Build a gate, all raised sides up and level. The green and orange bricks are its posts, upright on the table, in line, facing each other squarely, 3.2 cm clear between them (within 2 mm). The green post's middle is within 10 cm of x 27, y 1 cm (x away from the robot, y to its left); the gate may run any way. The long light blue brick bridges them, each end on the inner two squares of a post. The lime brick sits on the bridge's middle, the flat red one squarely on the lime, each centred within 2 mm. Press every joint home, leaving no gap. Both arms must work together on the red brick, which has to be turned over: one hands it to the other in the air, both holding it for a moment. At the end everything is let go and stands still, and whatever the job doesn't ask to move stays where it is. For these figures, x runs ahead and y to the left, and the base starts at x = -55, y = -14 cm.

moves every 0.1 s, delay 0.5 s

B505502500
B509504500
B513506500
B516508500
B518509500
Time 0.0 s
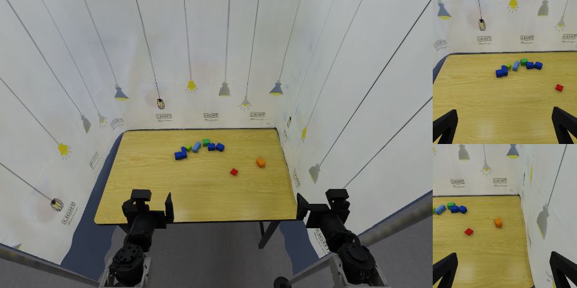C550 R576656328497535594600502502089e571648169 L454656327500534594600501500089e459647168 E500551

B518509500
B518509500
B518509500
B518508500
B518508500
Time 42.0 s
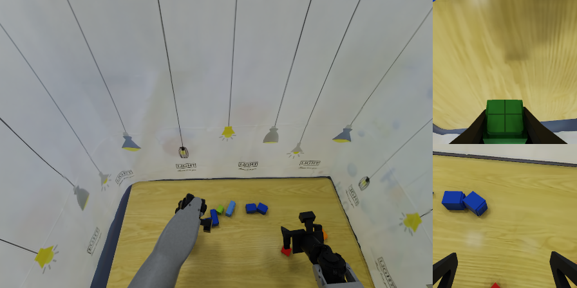C550 R571702321488565575599501515089e578646173 L463710323467594505483499401031e447654218 E500551

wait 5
L501502500500501499490e499502500
L505504501500502497490e498501500
L511507501501503495490e496501500
L517509501502505493490e493501499
L522511501502507491490e490500499
L523512500502508489490e487500500
L526512500502509487490e485499500
L532512497502509485490e483499500
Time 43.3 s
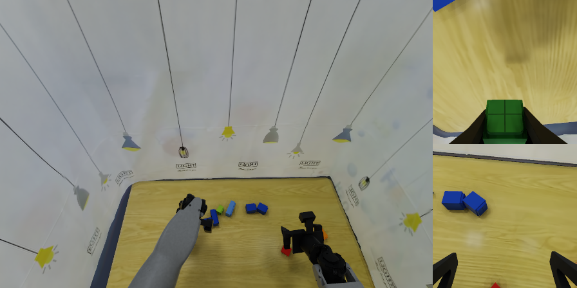C550 R571702321488565575599501515089e578646173 L467711324471596507481501402031e446653218 E500551

L537512494502509483490e482499499
L539510491502508481490e481498499
L539507489502507479490e480497499
L540505486501506478490e478497499
L539502484500504478490e478496500
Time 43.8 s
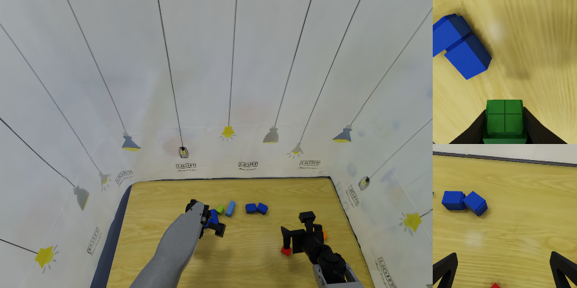C550 R571702321488565575599501515089e578646173 L487717323501599514467513407031e441653217 E500551

L537499482500502477490e478496500
L534495482499499476490e477495499
L529493481497497477490e476494499
L524492481496495478490e477494499
L519490484496493478490e477494499
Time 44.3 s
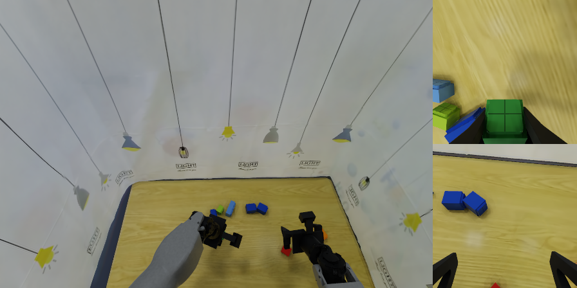C550 R571702321488565575599501515089e578646173 L509719316539591515466529411031e433651216 E500551

L513490487495491479490e477493499
L507491490494489481490e478493499
L501492493493488483490e479493500
L496494495492487485490e479493500
L491497498492486487490e480493500
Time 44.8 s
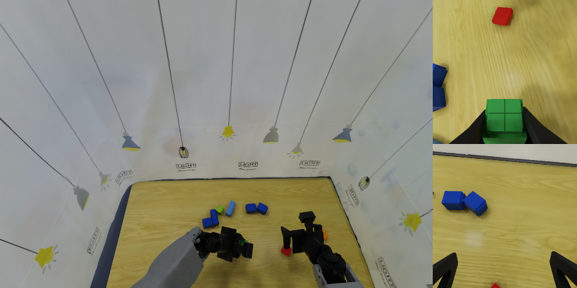C550 R571702321488565575599501515089e578646173 L528713306574565516489536407031e423648215 E500551

L487500500492486488490e482493499
L485502501492486490490e483493500
L484505502492487493490e485494500
L484506502493488494490e487495500
L484505503494489495490e489495500
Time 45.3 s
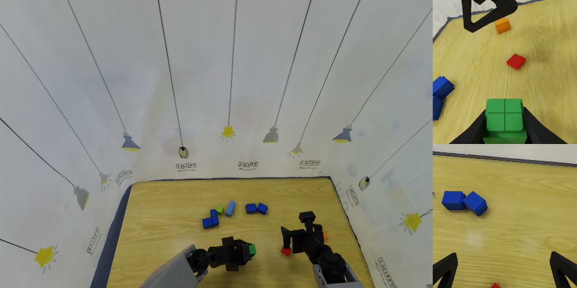C550 R571702321488565575599501515089e578646173 L531707302587541529522522405031e414644214 E500551

L486506502495492497490e490496500
L488506502497494498490e492497500
L492504502499496499490e495499501
L495502501e497500501
L497501502
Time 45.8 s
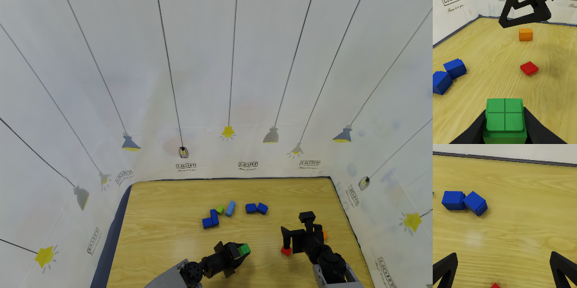C550 R571702321488565575599501515089e578646173 L525708303583533545546504411031e408641213 E500551

L497502502
L498501501
R500502500 L498501502
L498502502
L498502501
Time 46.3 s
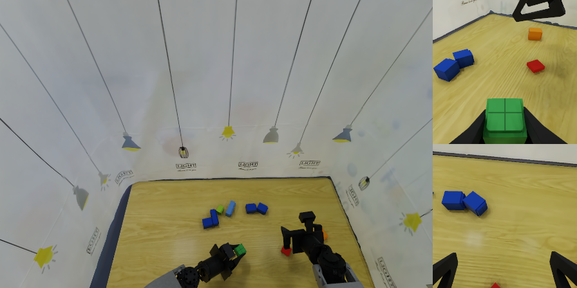C550 R571702321488565575599501515089e578646173 L523709302581533548551501414031e406640213 E500551

hold
hold
hold
hold
hold
hold
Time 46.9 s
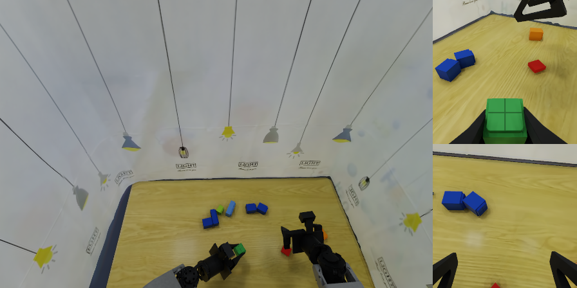C550 R571702321488565575599501515089e578646173 L522709303581533549551501414031e406640213 E500551

hold
L501516500
L501528500
L500533500499501501490
L506517498
L506511501
L504512502
L502516501
L503513500
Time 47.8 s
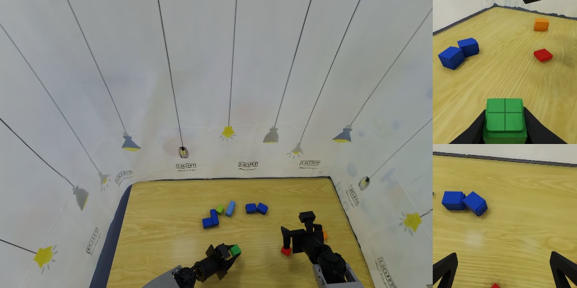C550 R571702321488565575599501515089e578646173 L519719303580534549552501414031e408641214 E500551

L504510499
L504508500
L504508500
L503508500
L504508499
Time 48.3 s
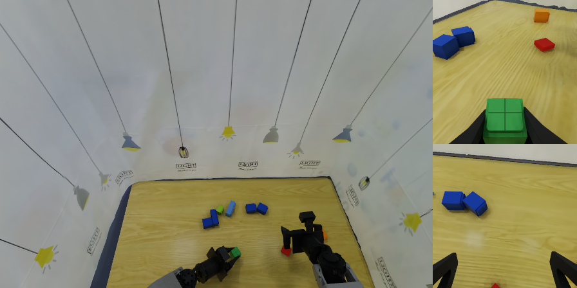C550 R571702321488565575599501515089e578646173 L520724303581534548551500414031e412643215 E500551

L504505500
L503504499
L502504498
L502504498
L502504498
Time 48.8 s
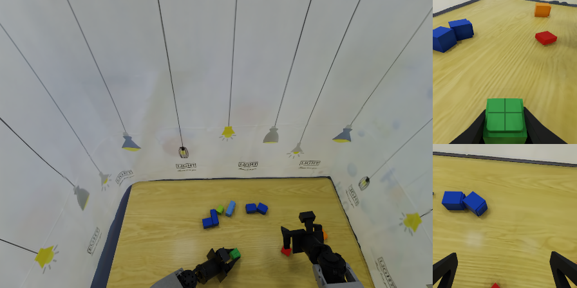C550 R571702321488565575599501515089e578646173 L520727303581533549551501414031e414644215 E500551

L502504498
L501504499
L501504499
L500504498
L500504499
L499503500
L499503500
L499502500
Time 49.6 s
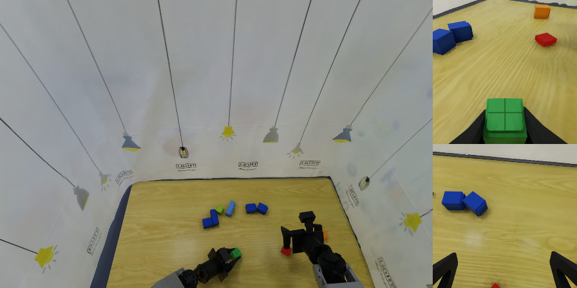C550 R571702321488565575599501515089e578646173 L521727304581532548551501414031e415644216 E500551

L499502500
L499502500
L499502500
L500502500
hold
hold
L499502500
L500502500499500500524
L500502500499500500524
L500501500500500500521
L502496501
L502497501
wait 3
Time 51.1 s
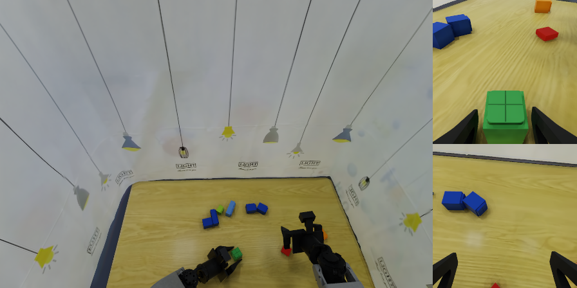C550 R571702321488565575599501515089e578646173 L520729304581535548551500414053e415645216 E500551

hold
L496494498
L492487496
L486480492
L476479491
L481489494
L490499497
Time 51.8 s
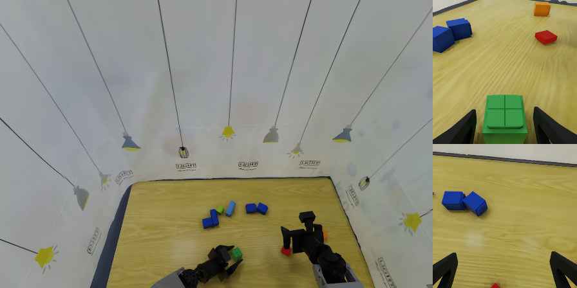C550 R571702321488565575599501515089e578646173 L522727303582533548550500414054e413644215 E500551

L497505500
L502501500
hold
hold
L501502501
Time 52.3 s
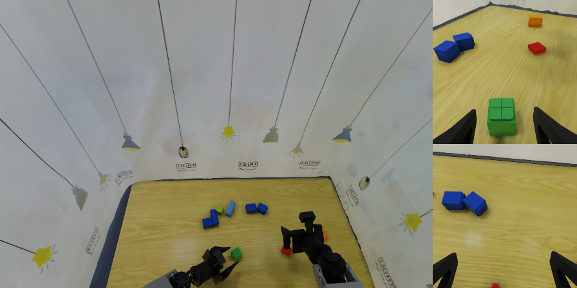C550 R571702321488565575599501515089e578646173 L515719300581534548550501413054e405640212 E500551

L500502500
hold
L499502500
L500502500
L499502500
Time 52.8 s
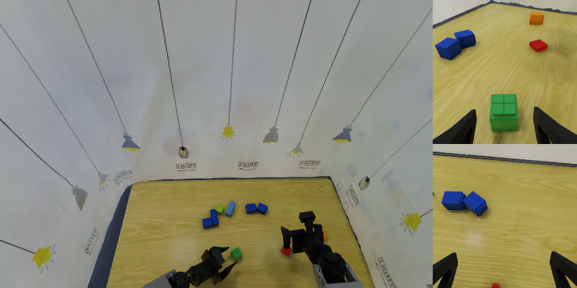C550 R571702321488565575599501515089e578646173 L515719300581533548550501413054e405639212 E500551

hold
L500502500
L503497502501501499500e502503499
L509482510506504497500e506505498
L517463518513507495500e512509496
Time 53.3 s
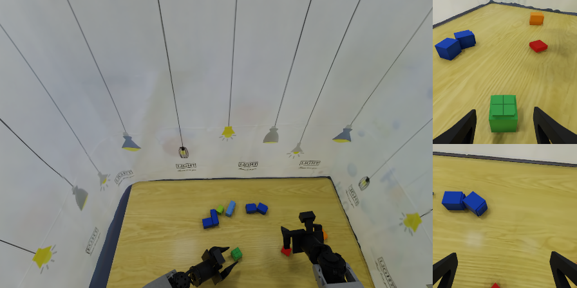C550 R571702321488565575599501515089e578646173 L515719300581533548550501414054e405640212 E500551

L524446523519510494500e518512494
L523439522523513495500e523514492
L515439521526513497500e526514490
L504446519526512502500e527513488
L495459513524512507500e526512486
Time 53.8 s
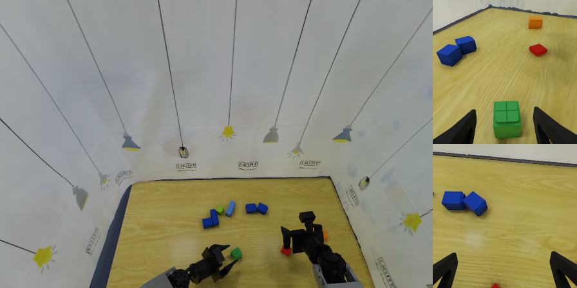C550 R571702321488565575599501515089e578646173 L517712304584528546546507411054e408641211 E500551

L486470511522510510500e526511486
L480481510520507512500e523510487
L478491507515505512500e520508488
L481498503510504510500e515506490
L489500500506502506500e510504493
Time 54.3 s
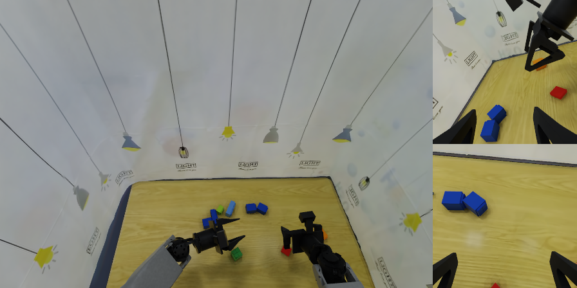C550 R571702321488565575599501515089e578646173 L519681317594513531520552417054e419646207 E500551

L497501499502501503500e505503496
L501501498
hold
hold
L501502499
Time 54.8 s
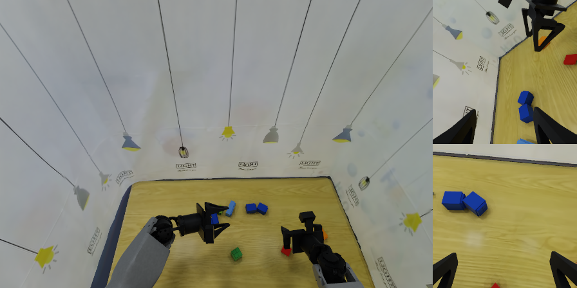C550 R571702321488565575599501515089e578646173 L509677321593523528504570429054e426649203 E500551

L501502500
L500502500
hold
hold
hold
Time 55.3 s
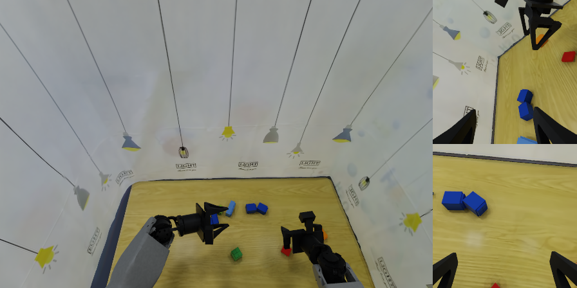C550 R571702321488565575599501515089e578646173 L509677320593524528503571429054e427649202 E500551

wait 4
R500501502501499499500e500502501
R499499506503496498500e502503504
R497497513505492497500e505504508
R496495519507487494500e508506513
R495493522509483491500e511507518
R493494523509479490500e513507521
R492498521508475488500e515507524
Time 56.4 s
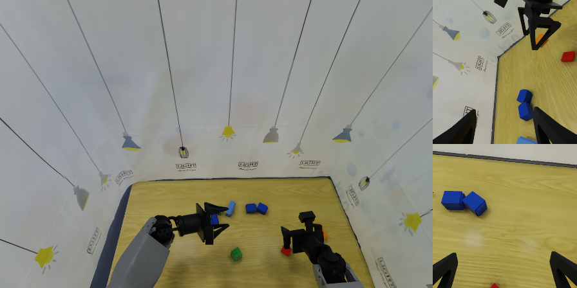C550 R570702322486563576598499519089e579647175 L509677320593524527503571429054e427649202 E500551

R493503518506472485500e516507527
R496508513504470482500e517506528
R501514507501469480500e517505529
R509520501497468478500e518504530
R520525496494468476500e518503531
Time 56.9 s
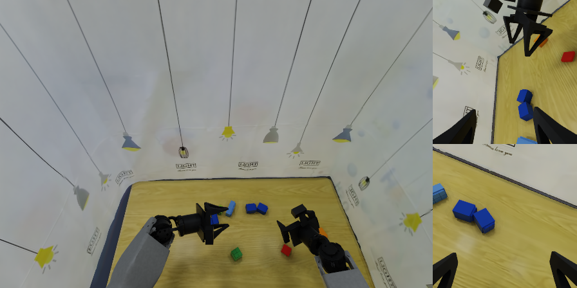C550 R565699331469557576585481549089e583649182 L509677320593524527503571429054e427649202 E500551

R531527493491470475500e518502531
R542526491489472474500e517501530
R551522490487475473500e516500528
R557517489486479474500e515499526
R558510490487482476500e514499523
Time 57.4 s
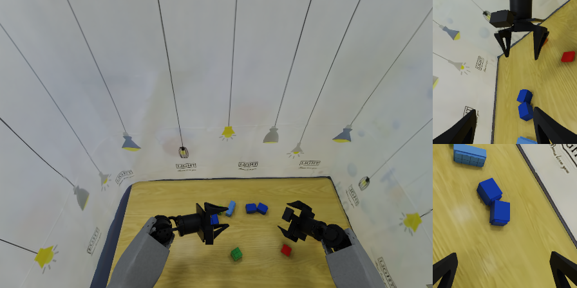C550 R568709331454576546525461589089e592650198 L509677320593524527503571429054e427649202 E500551

R555505491488485479500e512499519
R547501493489489482500e509499516
R536499496492493487500e507499512
R521499499496496493500e504500507
R509501499498498497500e502501503
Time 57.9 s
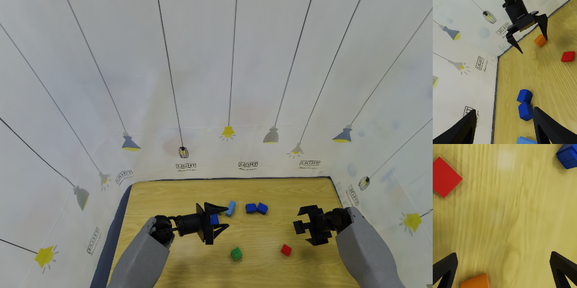C550 R592718324480597513475483595089e598650209 L509677320593524527503571429054e427649202 E500551

R503502498
R501502499
R501502500
hold
R501502499
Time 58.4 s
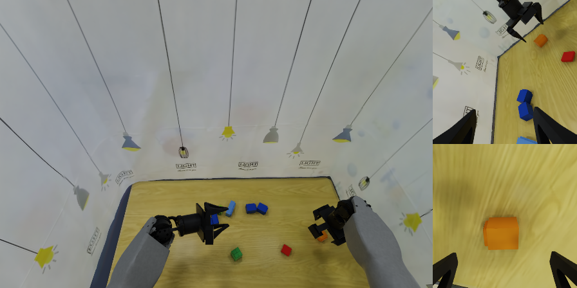C550 R607718322500600500462500593089e601649215 L509677320593524527503571429054e427649202 E500551

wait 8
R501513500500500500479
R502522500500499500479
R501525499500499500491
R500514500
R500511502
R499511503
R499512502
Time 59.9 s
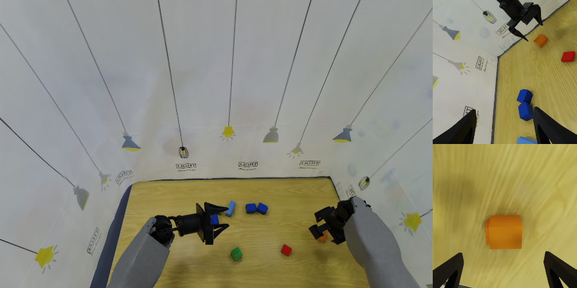C550 R608722321500600499461501592066e601649215 L509677320593524527503571429054e427649202 E500551

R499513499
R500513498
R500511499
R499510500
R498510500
